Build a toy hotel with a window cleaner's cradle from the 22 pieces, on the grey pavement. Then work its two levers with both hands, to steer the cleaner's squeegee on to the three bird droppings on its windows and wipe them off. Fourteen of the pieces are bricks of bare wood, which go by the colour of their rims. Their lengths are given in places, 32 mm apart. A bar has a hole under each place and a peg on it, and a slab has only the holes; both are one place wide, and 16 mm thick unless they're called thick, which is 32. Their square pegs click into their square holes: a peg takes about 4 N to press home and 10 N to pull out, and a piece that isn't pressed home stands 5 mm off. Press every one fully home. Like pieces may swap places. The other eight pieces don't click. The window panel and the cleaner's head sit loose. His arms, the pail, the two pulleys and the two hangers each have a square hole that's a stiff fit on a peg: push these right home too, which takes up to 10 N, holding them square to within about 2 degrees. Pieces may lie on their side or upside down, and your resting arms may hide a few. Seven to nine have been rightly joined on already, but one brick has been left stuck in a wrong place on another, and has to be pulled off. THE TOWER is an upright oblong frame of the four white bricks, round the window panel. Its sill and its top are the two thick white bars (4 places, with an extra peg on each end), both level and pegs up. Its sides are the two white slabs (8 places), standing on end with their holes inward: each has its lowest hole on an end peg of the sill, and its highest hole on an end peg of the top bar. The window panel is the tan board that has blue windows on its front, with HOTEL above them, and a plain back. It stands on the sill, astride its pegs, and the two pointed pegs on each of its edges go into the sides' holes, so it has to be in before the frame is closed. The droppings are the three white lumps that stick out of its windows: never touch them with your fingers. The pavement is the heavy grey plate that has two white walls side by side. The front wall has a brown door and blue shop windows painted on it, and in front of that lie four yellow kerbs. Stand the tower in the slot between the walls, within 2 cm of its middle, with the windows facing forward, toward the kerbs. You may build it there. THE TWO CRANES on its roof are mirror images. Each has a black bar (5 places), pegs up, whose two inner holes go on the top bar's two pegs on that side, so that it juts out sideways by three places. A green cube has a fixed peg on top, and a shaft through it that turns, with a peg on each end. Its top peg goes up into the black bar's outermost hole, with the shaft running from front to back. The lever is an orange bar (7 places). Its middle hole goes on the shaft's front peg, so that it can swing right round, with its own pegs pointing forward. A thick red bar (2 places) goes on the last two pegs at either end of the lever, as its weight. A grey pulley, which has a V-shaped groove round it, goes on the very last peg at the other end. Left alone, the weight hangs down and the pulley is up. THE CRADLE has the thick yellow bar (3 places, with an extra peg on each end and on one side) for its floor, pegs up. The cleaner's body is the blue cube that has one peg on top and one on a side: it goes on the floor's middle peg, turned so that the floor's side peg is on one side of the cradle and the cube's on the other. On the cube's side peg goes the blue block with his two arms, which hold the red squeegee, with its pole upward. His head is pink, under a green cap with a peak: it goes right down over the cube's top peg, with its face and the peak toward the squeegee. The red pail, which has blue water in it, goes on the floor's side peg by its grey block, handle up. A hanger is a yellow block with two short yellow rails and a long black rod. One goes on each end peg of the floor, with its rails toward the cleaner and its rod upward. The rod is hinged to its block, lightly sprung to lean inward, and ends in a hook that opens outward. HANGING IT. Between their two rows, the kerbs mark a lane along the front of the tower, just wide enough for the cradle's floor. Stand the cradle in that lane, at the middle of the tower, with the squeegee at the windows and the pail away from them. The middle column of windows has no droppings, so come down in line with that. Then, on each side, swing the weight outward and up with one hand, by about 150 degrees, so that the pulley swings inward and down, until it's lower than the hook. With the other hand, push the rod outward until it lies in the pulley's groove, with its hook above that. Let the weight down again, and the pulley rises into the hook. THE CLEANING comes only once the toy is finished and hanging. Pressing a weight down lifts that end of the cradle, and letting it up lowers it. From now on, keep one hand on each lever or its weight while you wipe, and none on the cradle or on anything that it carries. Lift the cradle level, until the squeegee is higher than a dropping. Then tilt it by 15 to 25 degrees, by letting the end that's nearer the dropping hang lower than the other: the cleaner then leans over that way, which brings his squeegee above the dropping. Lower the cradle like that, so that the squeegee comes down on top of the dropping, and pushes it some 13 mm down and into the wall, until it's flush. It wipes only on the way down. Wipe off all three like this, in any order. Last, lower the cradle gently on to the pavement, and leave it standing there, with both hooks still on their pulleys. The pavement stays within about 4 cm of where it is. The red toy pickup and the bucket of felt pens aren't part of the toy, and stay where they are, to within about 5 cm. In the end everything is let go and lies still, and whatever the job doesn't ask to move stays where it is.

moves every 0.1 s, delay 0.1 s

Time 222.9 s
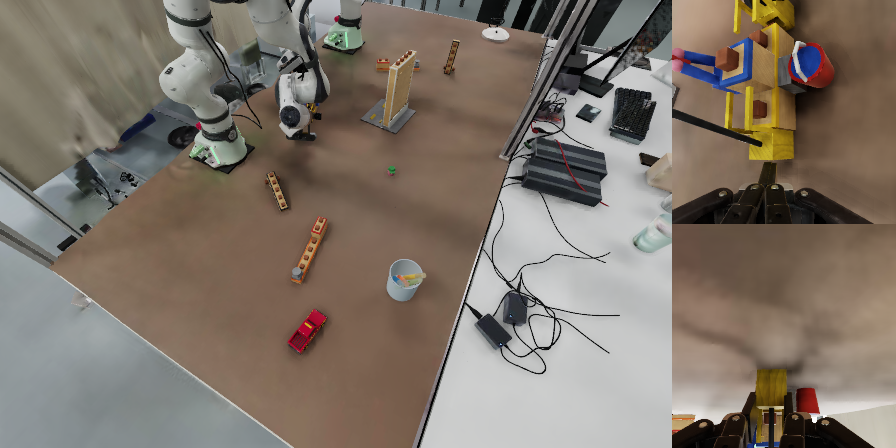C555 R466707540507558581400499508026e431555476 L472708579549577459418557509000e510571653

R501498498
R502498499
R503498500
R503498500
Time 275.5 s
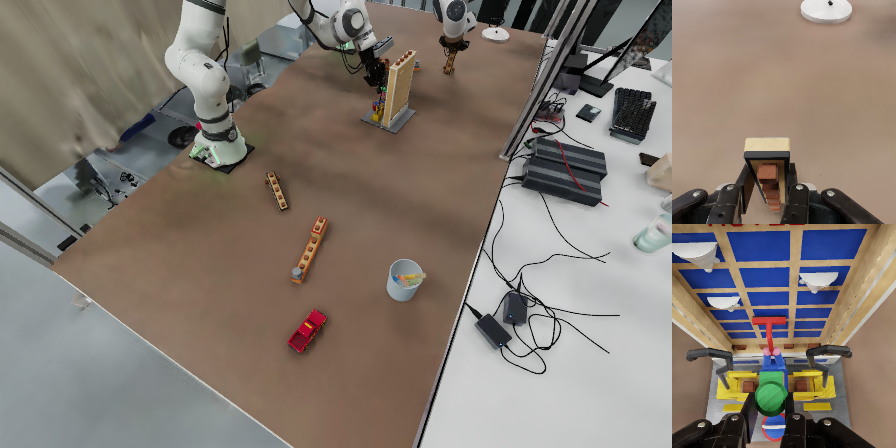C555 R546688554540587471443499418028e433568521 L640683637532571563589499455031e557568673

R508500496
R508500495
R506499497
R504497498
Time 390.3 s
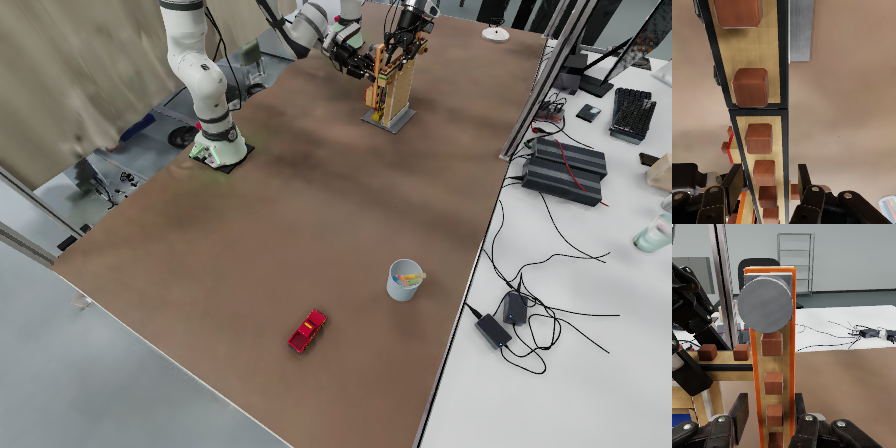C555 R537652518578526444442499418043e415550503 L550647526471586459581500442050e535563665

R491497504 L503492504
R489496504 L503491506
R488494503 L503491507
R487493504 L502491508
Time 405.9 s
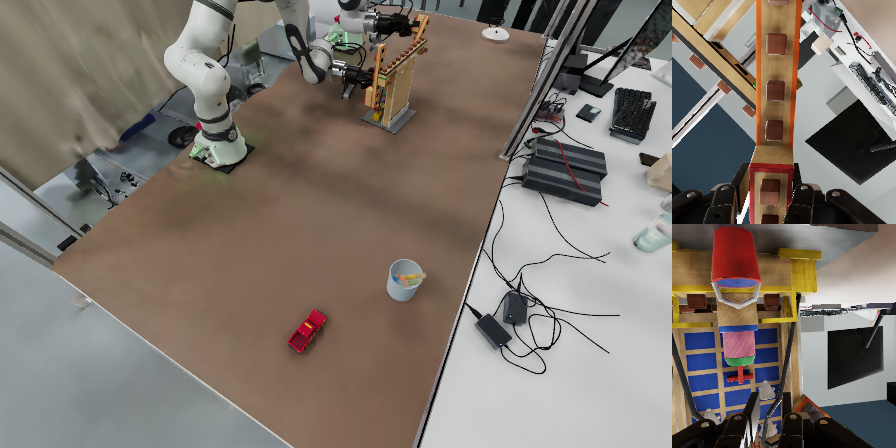C555 R552680559595505469531497595024e435580533 L582637588586487451542572555037e518547690

R521510503497498502500 L493489502518498488500
R519510504497498502500 L494489503514498490500
R519510503497498502500 L495489502512498491500
R519510503497498501500 L495489502511498491500
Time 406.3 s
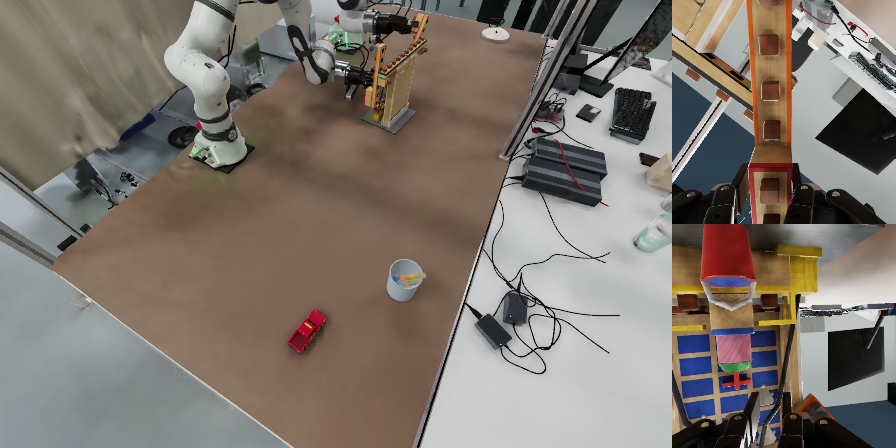C555 R554680559595505469531497595024e436581533 L581636587586486450547561563037e517547690

R519510502497498501500 L495489502511498491500
R518510503497498501500 L496490502510499492500
R516510503497498502500 L497492503508499494500
R513510504497498502500 L498492505507498495500
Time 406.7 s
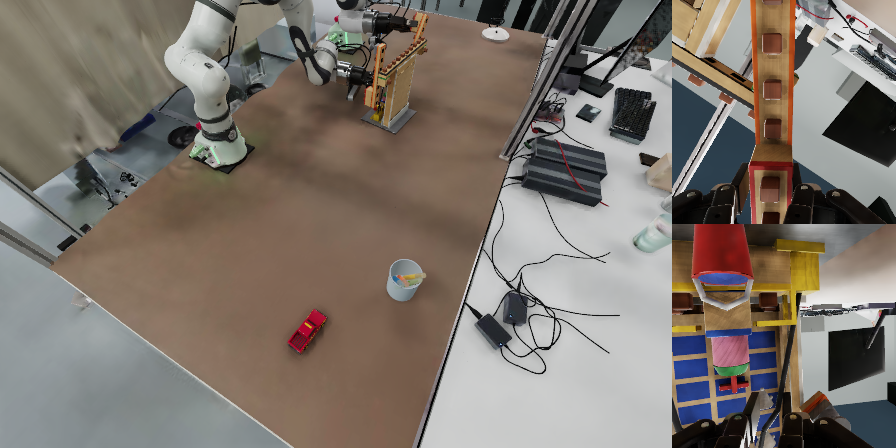C555 R557681558595505469531497595024e437582533 L580635586585485449550555567037e517547690

R512509505497499502500 L499493506506498496500
R511509505497499501500 L499493506505498496500
R511509505497499501500 L499493506505498496500
R509509504497499501500 L499494506504498497500
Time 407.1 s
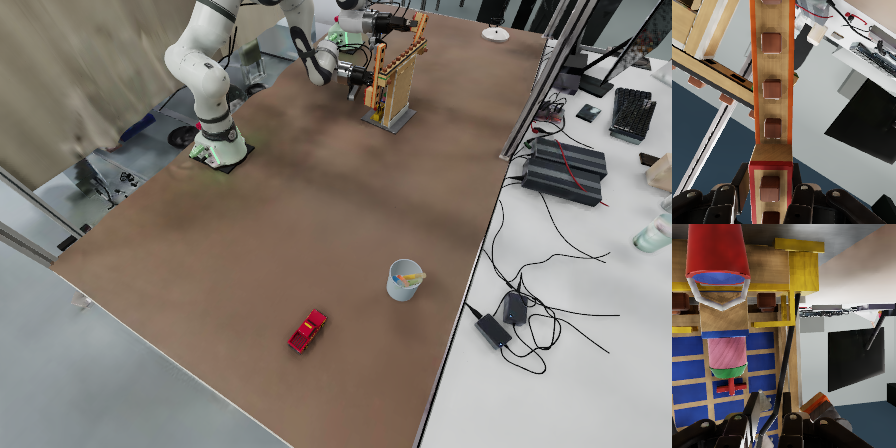C555 R558681558595505469531498595024e438583533 L579634586585484449551552569037e517547690

R507508503 L500495506503499498500
R504504502 L501498507
R501501502 L502501507
R499499502 L501503505
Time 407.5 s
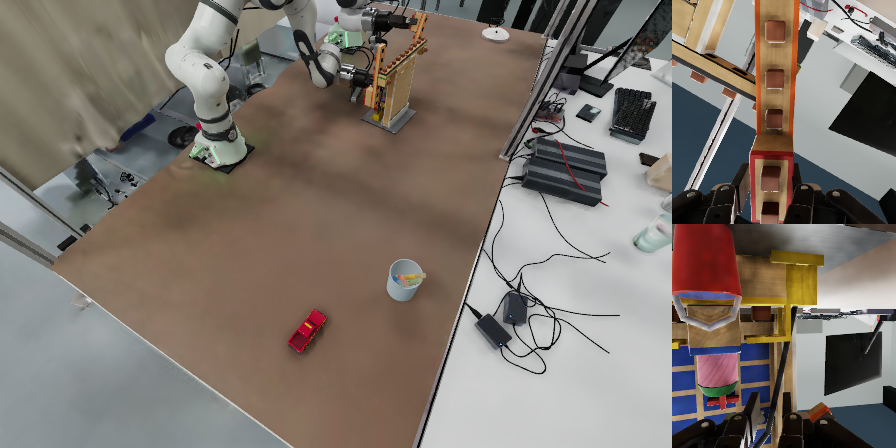C555 R560684559595505470530501595024e439585533 L579632587584483449552549570037e516546692

R498498501 L501503503
R498498500 L500503501
R498498498
R498498498
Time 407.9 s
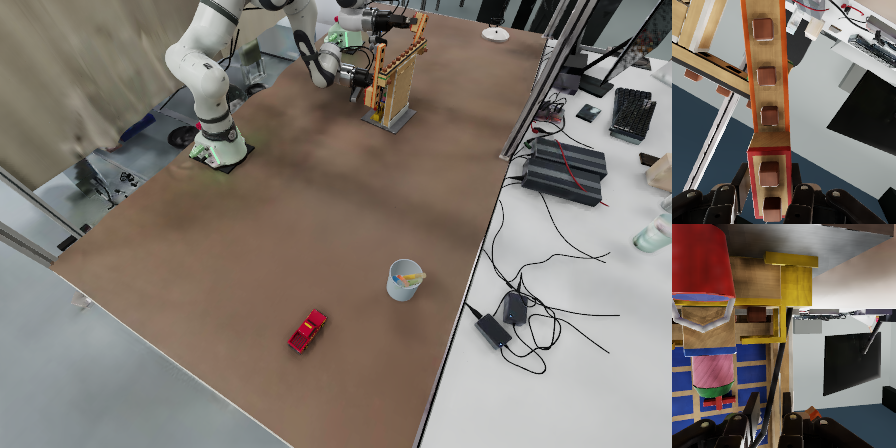C555 R560684560595506470530501595024e439586533 L579633588585484449552549570037e516546692

R498498498
R498498498
R498498498
R498498498
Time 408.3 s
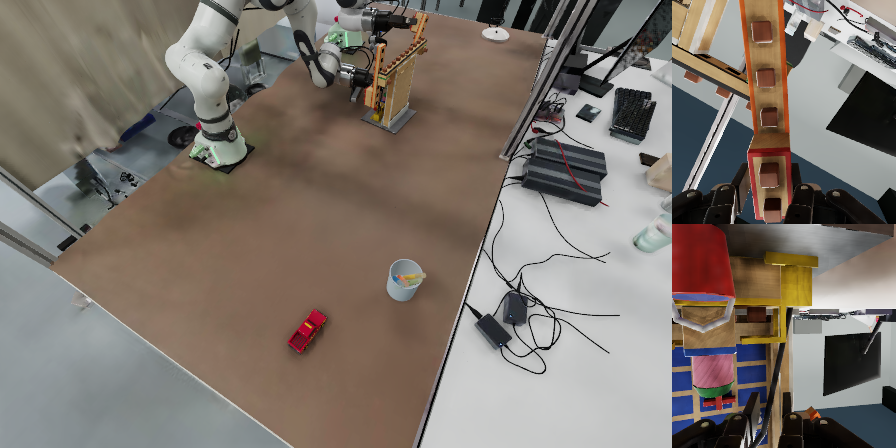C555 R560684560595506470530501595024e439586533 L579633588585484449551549571037e516546692

R498498498
R499498501
R500499505
R503497509
R506496513
R509496516
R511498517
R512501517
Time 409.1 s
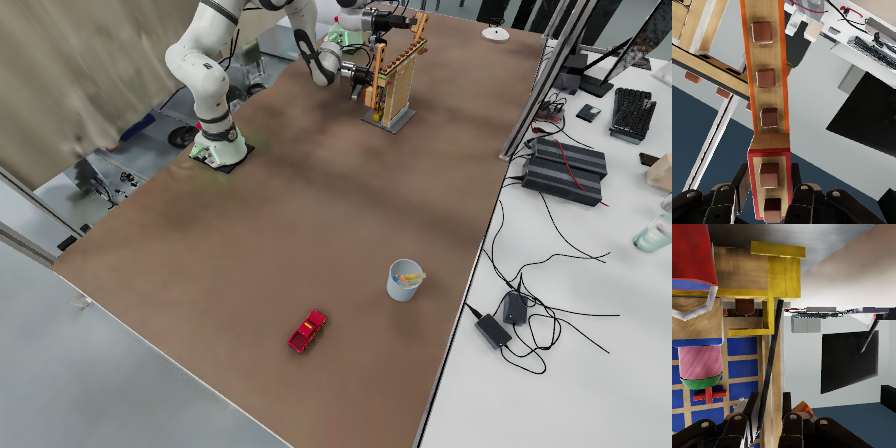C555 R561681563595505471529501596024e439586533 L579633588585484449551549571037e516546692

R513505517
R514509517
R514512517
R513513515
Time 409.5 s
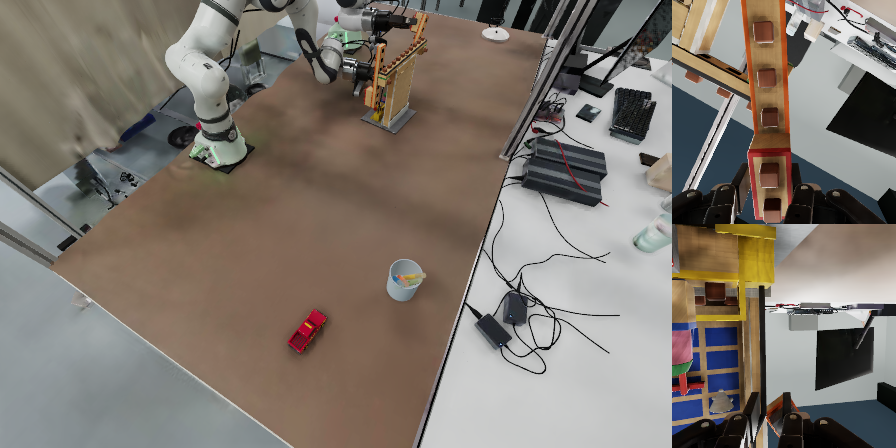C555 R564679567596504471529501596024e440587534 L579633588585484449551549571037e516546692

R512514512501502502500
R509513509501502502500
R507512505501502502500
R504511502501502502500 L503502501497500503500
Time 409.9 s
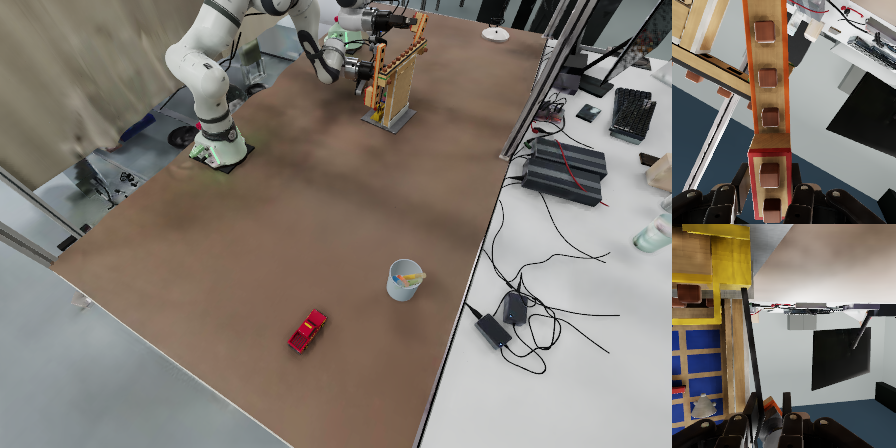C555 R566680570596504472528501596024e441590535 L579633588585484449551549570037e516546692

R501510500501502502500 L504503502495500505500
R500510498502502502500 L506504504493500507500
R498509497502502502500 L506505505491500508500
R497509495502502502500 L506505506489501509500
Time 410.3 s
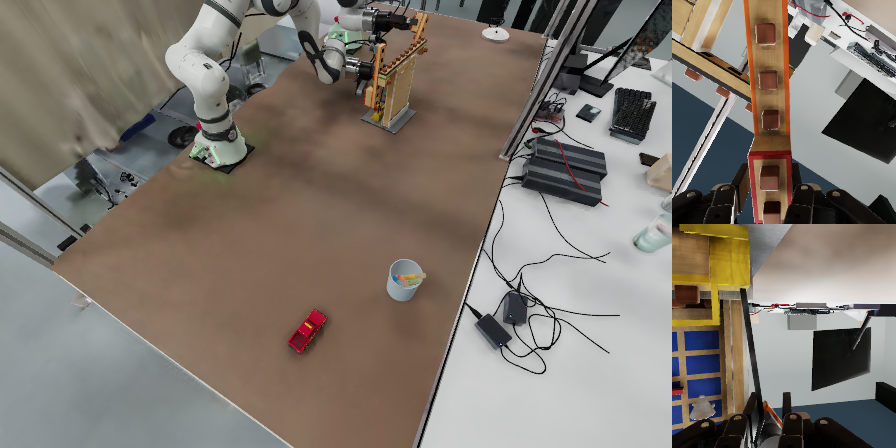C555 R566680569596503472528501596024e441590535 L580634588585486450549555568037e516546692

R495509494501502502500 L506505507489501509500
R494508493502502502500 L506506508489501509500
R494507493502502502500 L506506509489500509500
R493505490502502501500 L505506509490500508500
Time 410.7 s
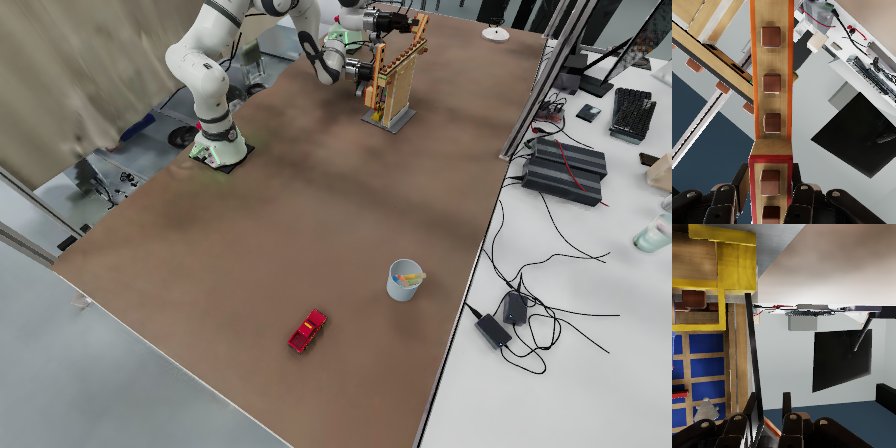C555 R566681569596504471529502596024e441590535 L581636589586488451543567560037e517546692

R492504488502502501500 L504505509491500506500
R489503490503502501500 L504505509492500505500
R486501494503502501500 L504506509493500505500
R481499499503501500500 L503505508496500503500
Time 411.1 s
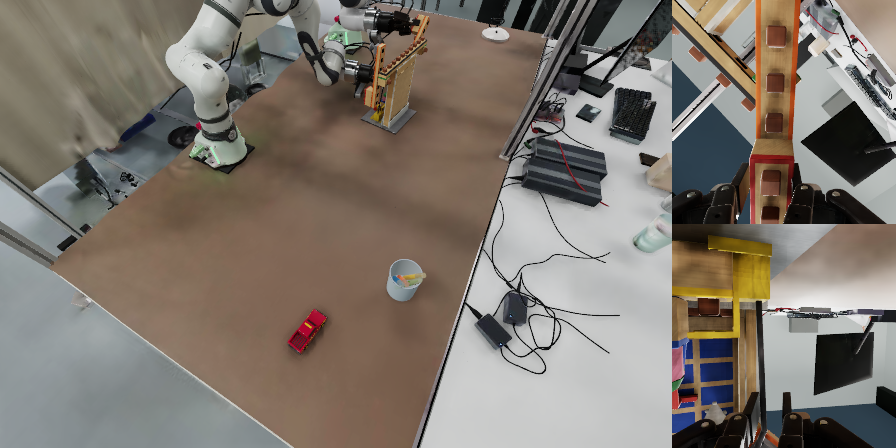C555 R565683566596505471529503596024e441589534 L582637590587490452538576552037e517546692

R477498502503501500500 L502504506
R475498503503502499500 L501503506
R477497502503502499500 L501503505
R479497501503502499500 L501503505
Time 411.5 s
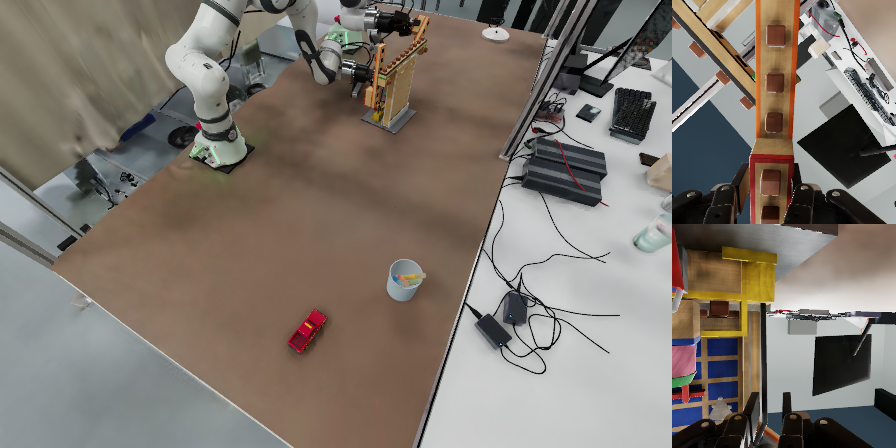C555 R561683568596506472528503596024e440587534 L583637591587490452537578551037e517546692

R482498500503502499500 L501502505
R483498499503503499500 L500501503
R483498498503503499500
R483498499503503499500 L499498500
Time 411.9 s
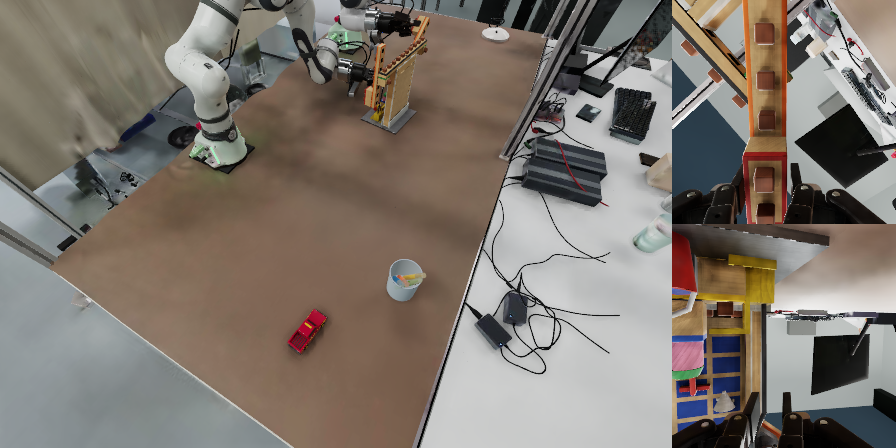C555 R558682569596506472528503596024e438586535 L583638592588491453536578552037e517546692

R484498499503503498500 L499498500
R487497498503502498500 L499498500
R489498497503502498500 L499498500
R491498496503502499500 L499498500
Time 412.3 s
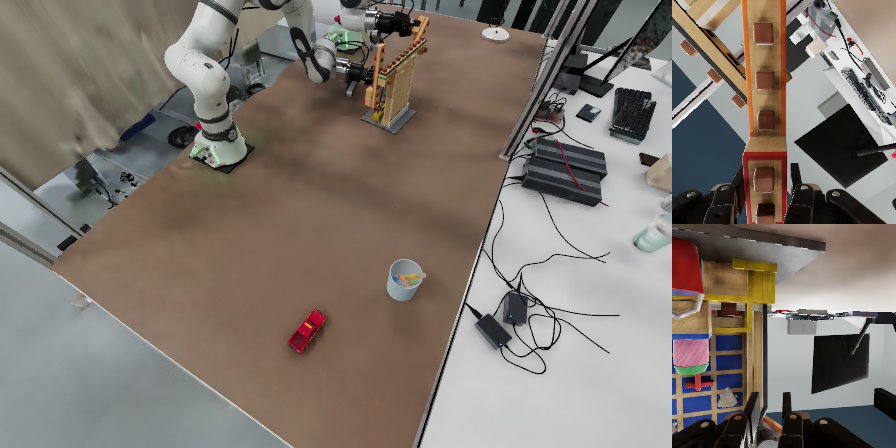C555 R555682570596506472528503596024e437585535 L583638592588491453536578552037e517546693

R493498496503503499500 L499498500
R493498497503503499500 L499498500
R493498497503503499500 L499498499
R494499498502502499500
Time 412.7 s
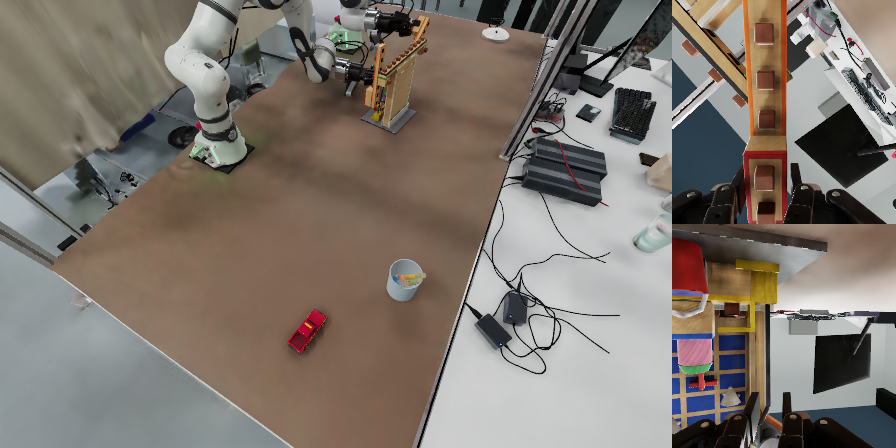C555 R555682569595506471529502596024e437585535 L583638592587490452536578551037e517546693

R495499499
R498499499
hold
R502499499
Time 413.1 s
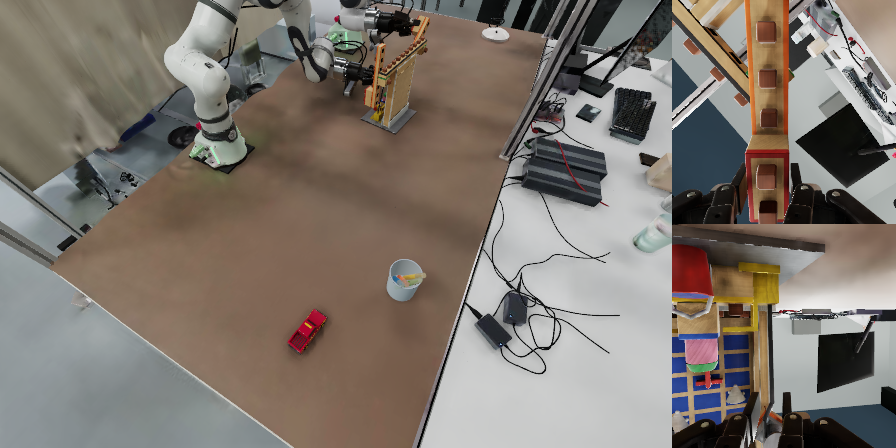C555 R553682569595506470530500595024e436585536 L583638592587490453537578551037e517546693

hold
hold
hold
hold
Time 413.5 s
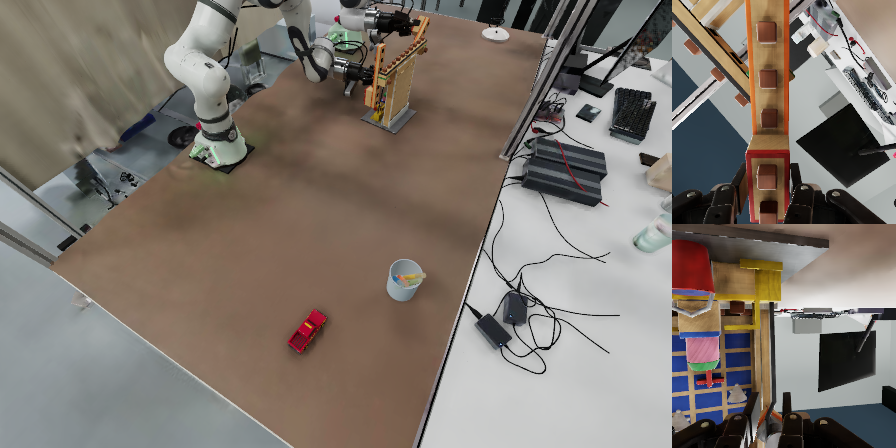C555 R553681568595506469531501595024e436585536 L583638592587490452537578551037e517546693

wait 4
R498499497507501498528
R495497494515502496528
R492494490521504494524
R490492487524505493515
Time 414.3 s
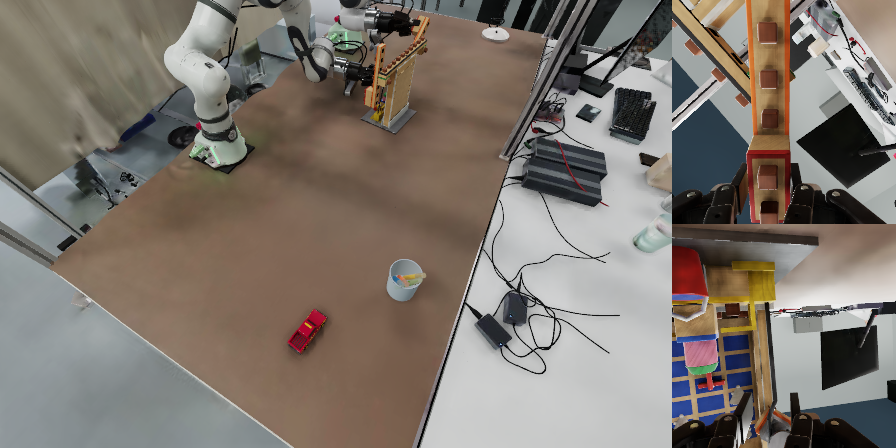C555 R553681568595506469531492595040e436584536 L583638592587490452537578551037e517546693

R488491486525505492507
R487490486526505492500
R486490485526505492500
R486491485526506492500
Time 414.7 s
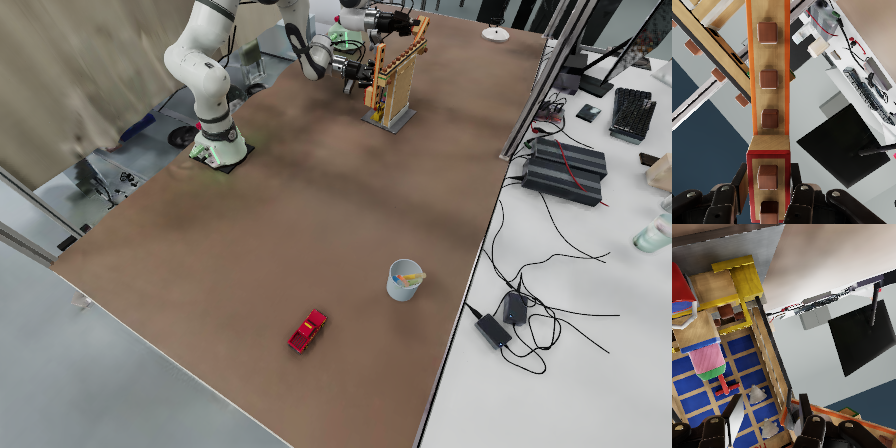C555 R551679565594507466534466588052e435581534 L583638592587490452537578551037e517546693

R487491484526506492500
R488491484526506492500
R488491484526506491500
R488491483526506491500
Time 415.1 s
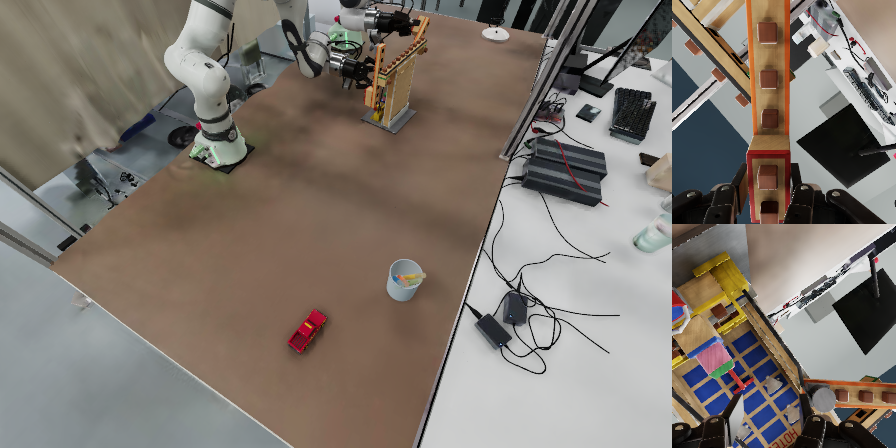C555 R547677561593509463534438571052e433577532 L583638592587490452537578551037e517546693

R488491484526506491500
R488491484526506491500
R488491484525506491500
R488490484525507490500
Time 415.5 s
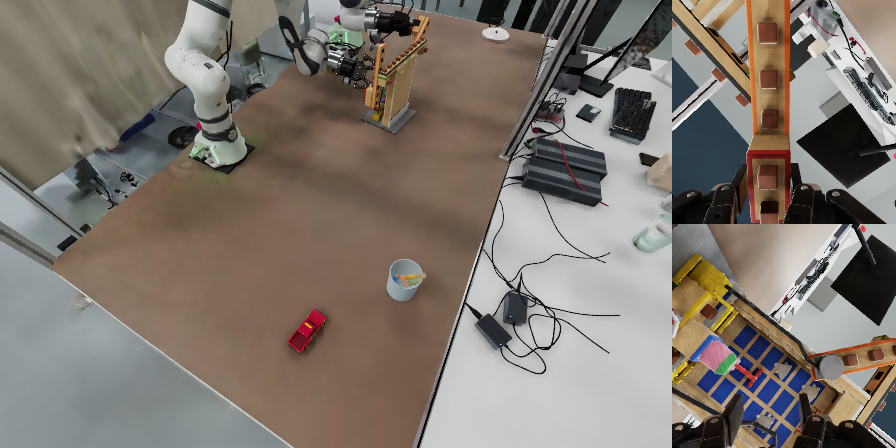C555 R545675557591511461531419549052e432573529 L583638592587490452537578551037e517546693

R488490484525507490500
R488490485525507490500
R489490485525507490500
R489490485525507490500
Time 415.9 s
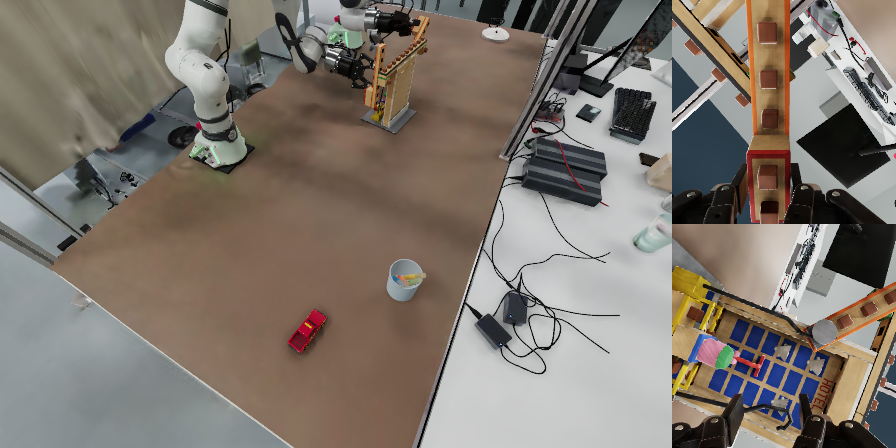C555 R542673554590512458525407528052e430571527 L583638592587490452537578551037e517546693

R489490484525507489500
R489490484525507489500
R488491484524507489500
R488492484524507489500
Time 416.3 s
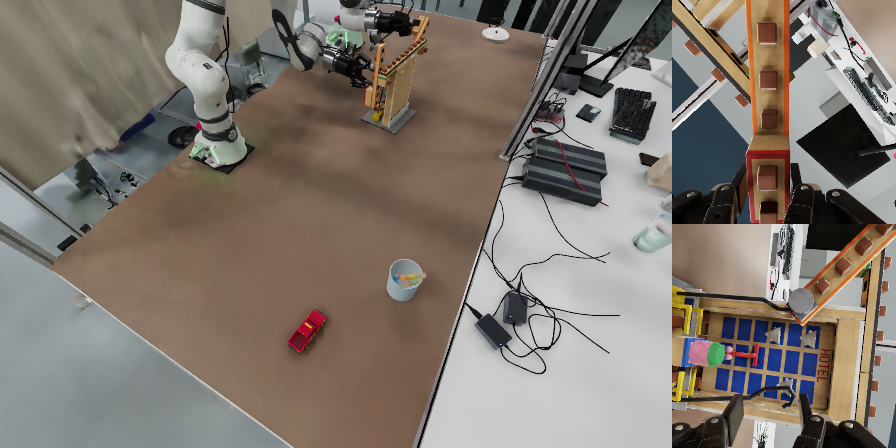C555 R539670550588514455514401497052e429567524 L583638592587490452537578551037e517546693

R488494485524507489500
R488495484524507488500
R488496484524507488500 L501500500499500500511
R488497484523508488500 L501500500499500500511
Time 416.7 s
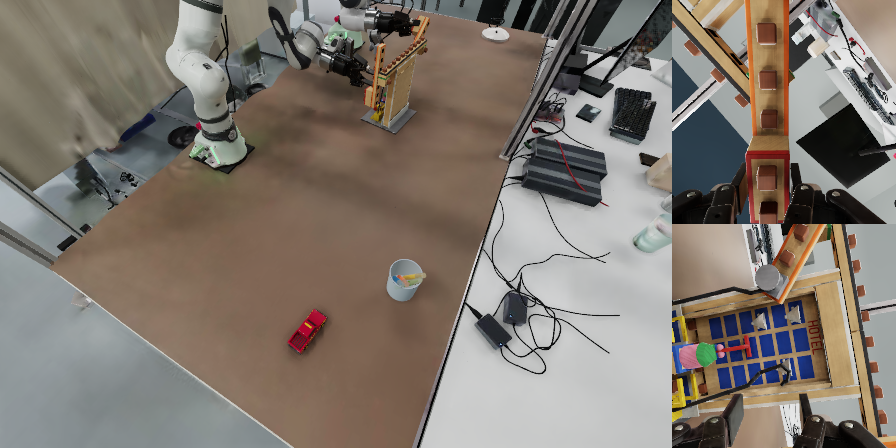C555 R536669546587516453504403475052e427565522 L583638592587490452537578551039e517546693

R488497484523508488500 L490501506500500500508
R489496485523508488500 L479502512
R489496485523507488500 L465504518
R489496485522507488500 L456505524500500500500
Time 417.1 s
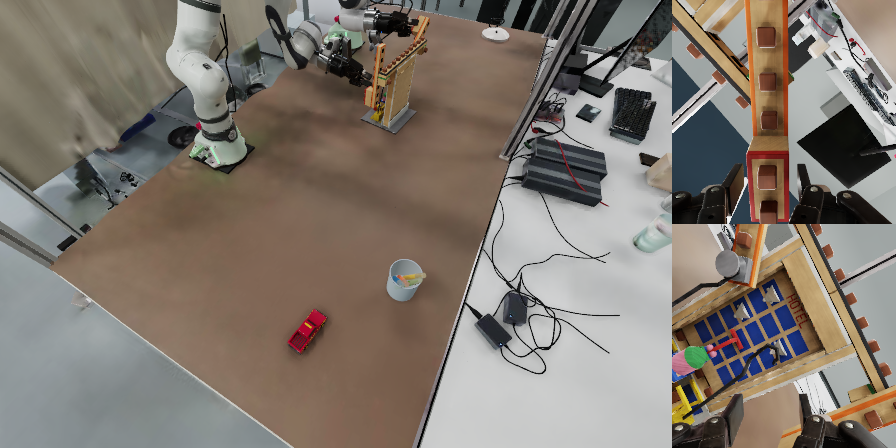C555 R533670542585517451489413452052e426563521 L581639592587490452538577551049e516546693

R492496488516505491500 L463502522
R492496488515506492500 L465507514504502499500
R492497488517506491500 L467513506509503497500
R493497490514505493500 L474511504509502497500
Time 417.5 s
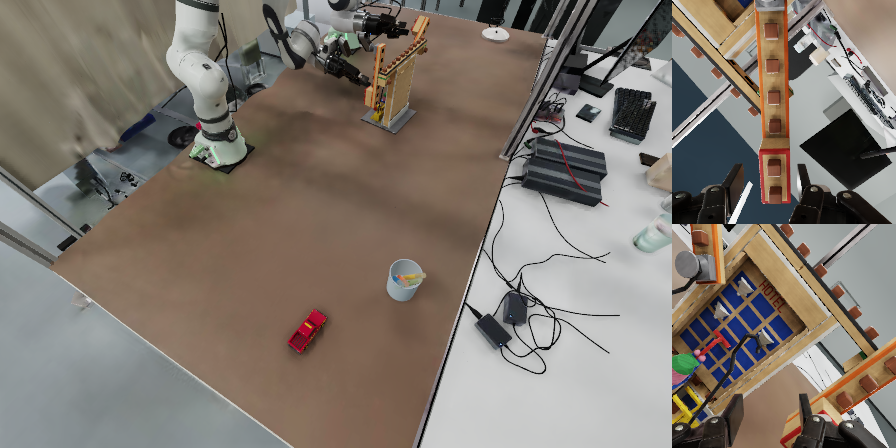C555 R531669539584518449478426437052e425561519 L569642595585490449540576552049e514546692

R493497490514505492500 L475518495513503495500
R492497490515505492500 L477524487516504494500
R493497491514505492500 L479525484516504493500
R493497490515505492500 L477529476517506492476
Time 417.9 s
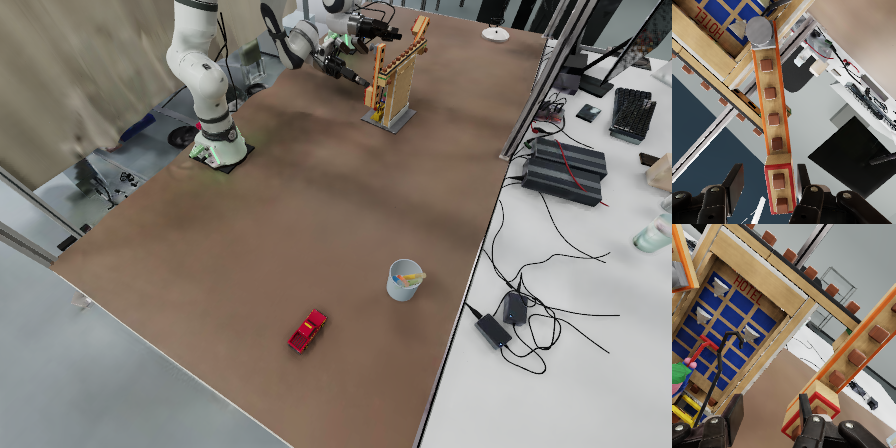C555 R528669536583519447468439427052e424560518 L563647593582493443545568557049e513547690

R492497489516506491500 L476531471518507491476
R493497490514505492500 L478528472517506491479
R493498489514506492500 L477529471517506490490
R493498489516506491500e501495488 L476530469518507488500
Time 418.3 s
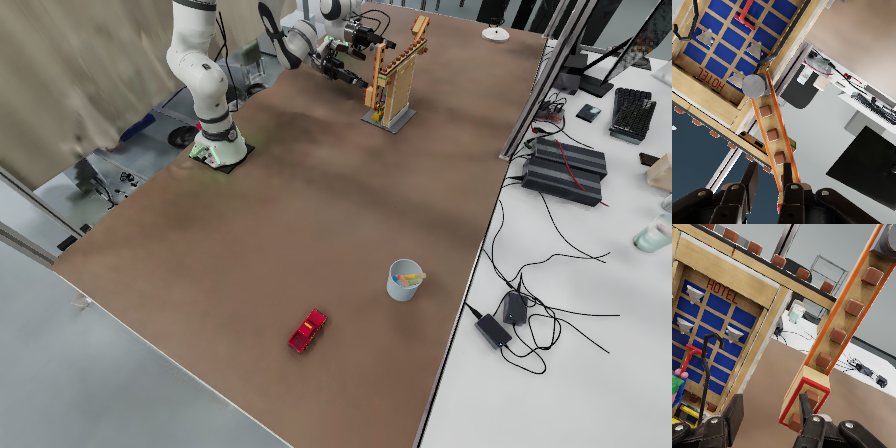C555 R526669533582520446458456420052e423559516 L556657586577498436555554564024e515550681

R494498490514505492500 L479526472516506489500
R493497489514506491500 L478528471516507488500
R493495488515506489500 L478530470517508487500
R493495490513506491500 L481525474514507488500
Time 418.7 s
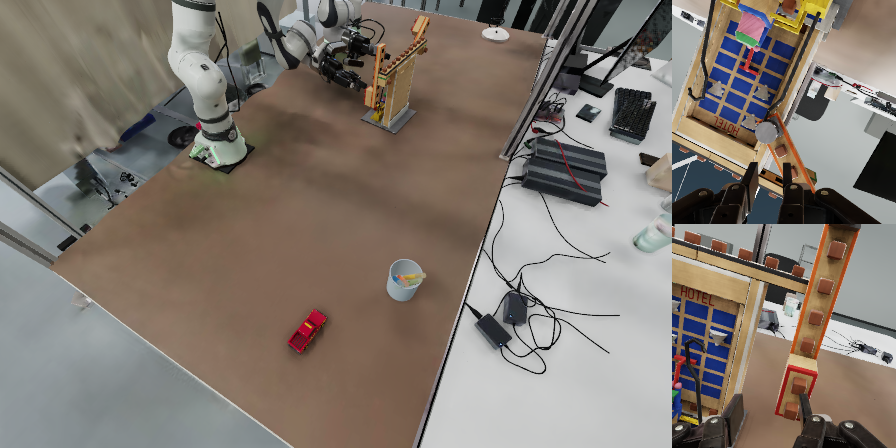C555 R524670530580522444450475417052e423558514 L550664578571501429565538566024e517554673

R493495490513506491500 L481527473515507487500
R492495490514506490500 L480529471515508485500
R494495491512505492500 L483524475513506487500
R496495493507503495500 L484524474513506487500
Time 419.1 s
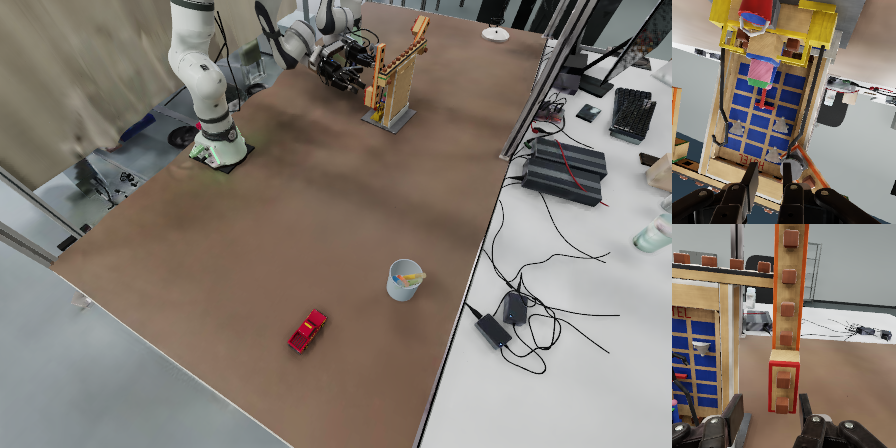C555 R522670528579523443443492418052e422557513 L544672572565503424574522564024e518559666

R498496496503502498500 L486523474512506487500
R500496498 L487521474511506487500
R500497499 L489518478510505489500
R501497499 L495513480507503492500
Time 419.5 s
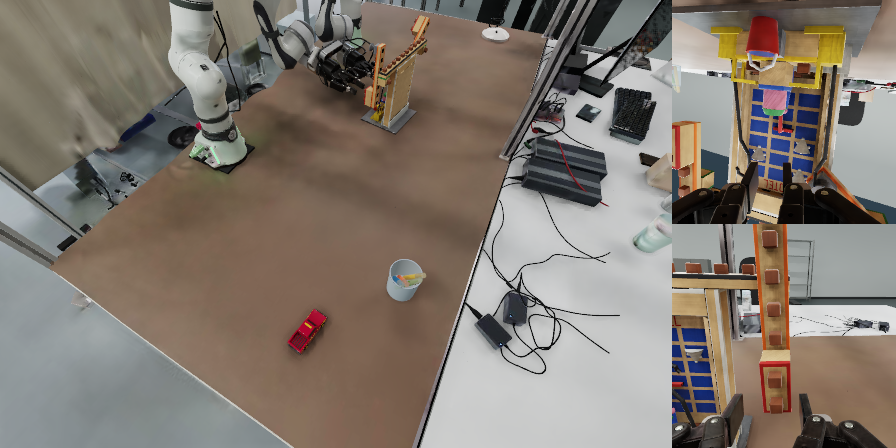C555 R521669527579523443442496419052e421556512 L541678566560503420579508561024e518563660

R501497498 L500508481505502495500
R501497499 L503505482504501496500
R501498499 L504503484504501497500
L503504486504501497500
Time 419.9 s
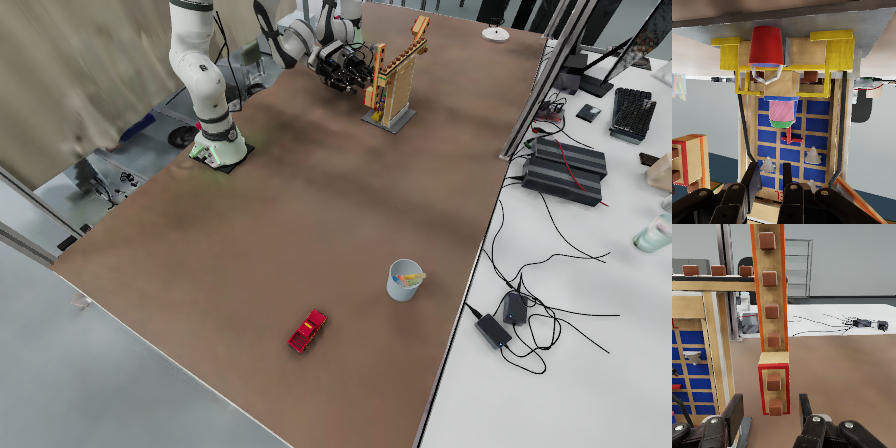C555 R521669527578523442441496419052e422556512 L542680562559503420580504560024e519566658

L503504486504501498500
L503504487504500498500
L503504488504500498500
L501504490504500498500
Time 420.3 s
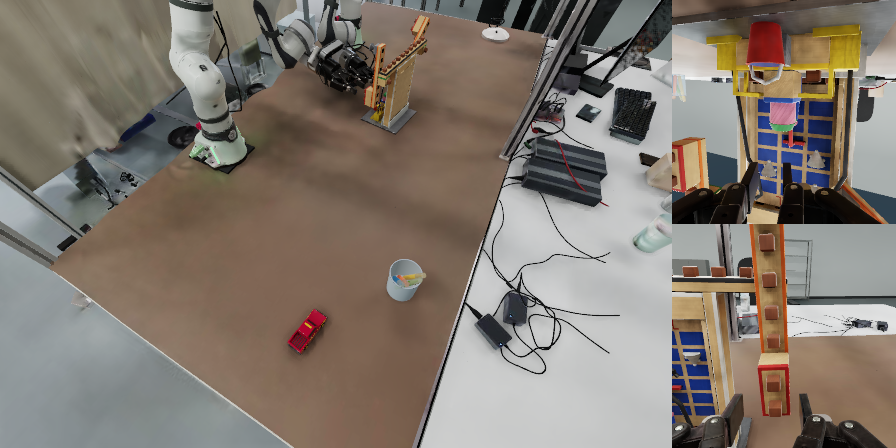C555 R521669527578523442441496419052e422556512 L543680559559503420580503559024e520567657

L500504492504501498500
L499503494504501499500
L500503495504500499500
L500502495504500499500
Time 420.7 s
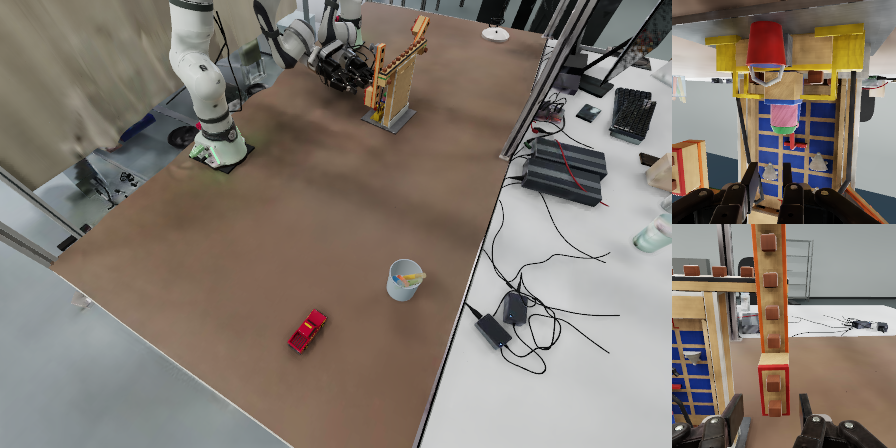C555 R521669527578523442442495419052e422556512 L543680558559503419581503559024e520567657

L500502496503500499500
L500501497
hold
hold
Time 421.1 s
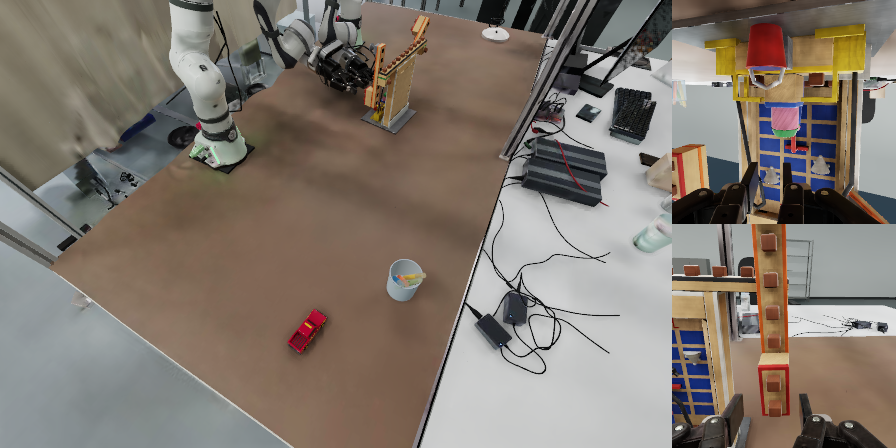C555 R521669527578523442442495419052e422556512 L544681557559504419581501559024e520567657

hold
hold
hold
hold
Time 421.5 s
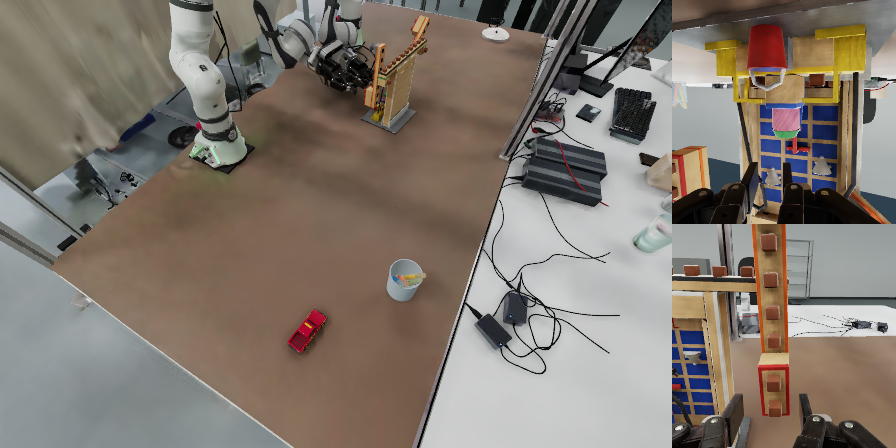C555 R521669527578523442442495419052e422556512 L543681557559505419581501559024e520567657

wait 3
R507502495
R513504490
R520506486
R525509484
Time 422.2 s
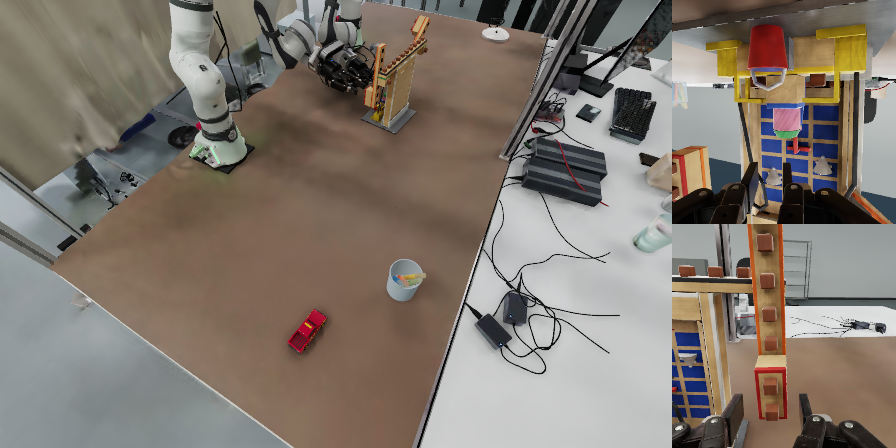C555 R522668525578522441441495420052e422556511 L543681557559505419581500559024e519567657

R527512486
R527514488
R521514495501498500484
R515513501501498500484
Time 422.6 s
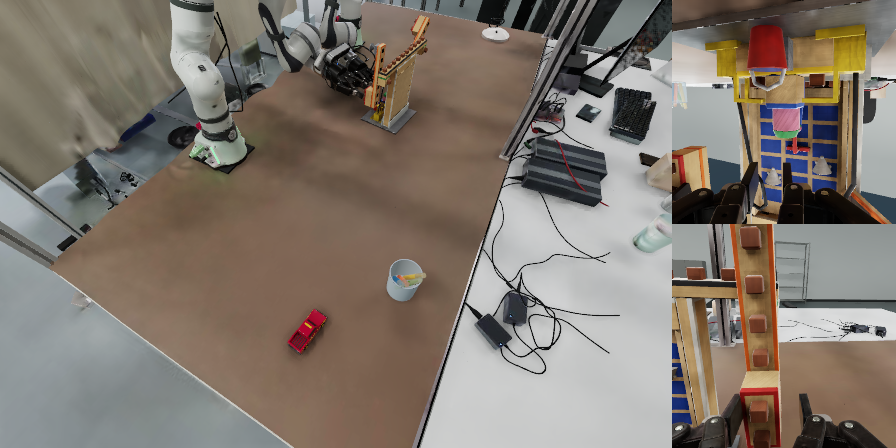C555 R529669518578522441440494420048e424556510 L543681557559505419581500559024e519567657

R510512505501498500488
R508511507
R508510506
R508509506
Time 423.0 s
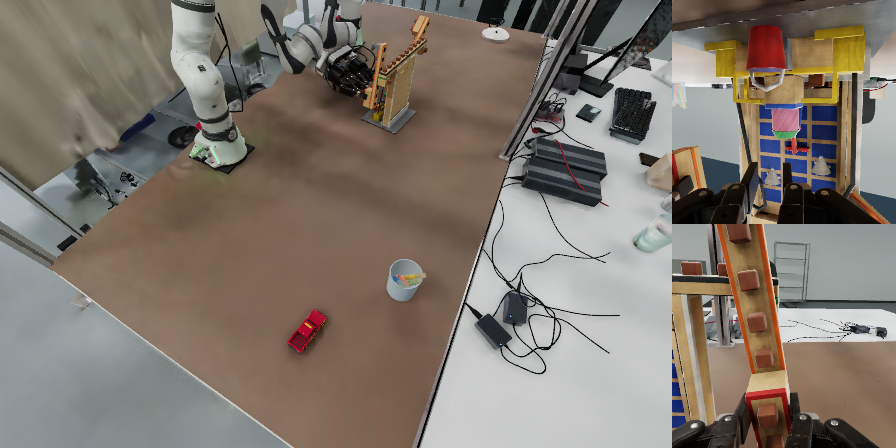C555 R530669518578521441441494420036e425557510 L543681557559505419581501559024e519567657

R507508505
R505507503
R503504501
R501502500
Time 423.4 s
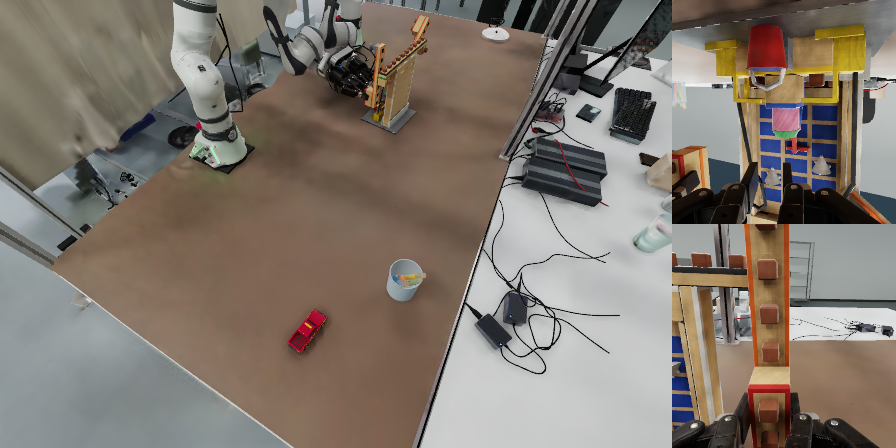C555 R531671520579522442442494419036e427558511 L543681557559505419581501559024e519567657

hold
R497498497497500502500
R495498494493500504500
R492497490485499507500
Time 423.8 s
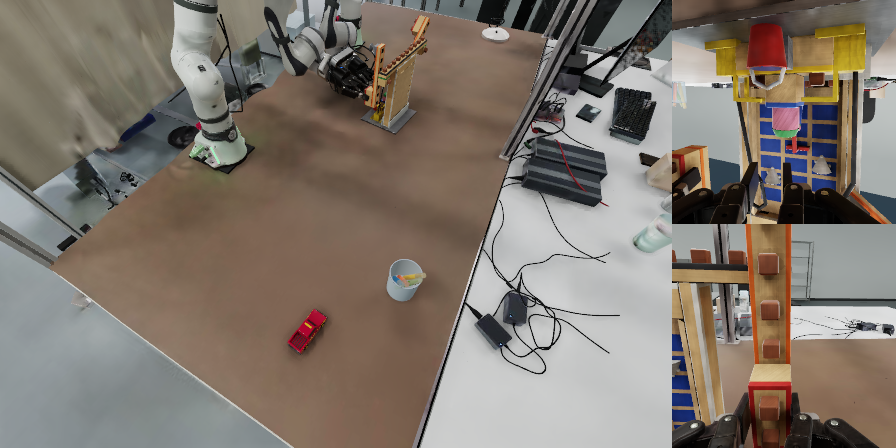C555 R532672520579522442442494419036e427559511 L543681557559505419581501559024e519567657

R489496486479499509500
R486493484474499510500
R484491484472499511500
R484489485471498511500
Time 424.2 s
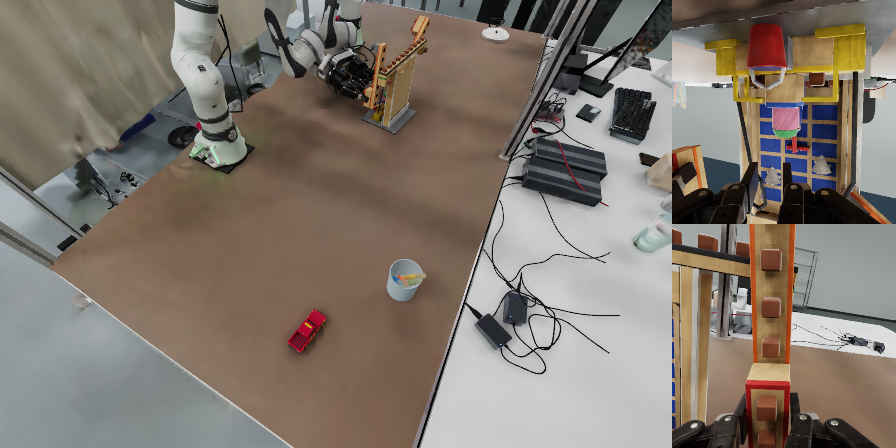C555 R530672515578518439444474421036e428560512 L543681557559505419581501559024e519567657

R483487487471498512500
R483484487471497513500
R484483487472498514500
R485480487473498514500
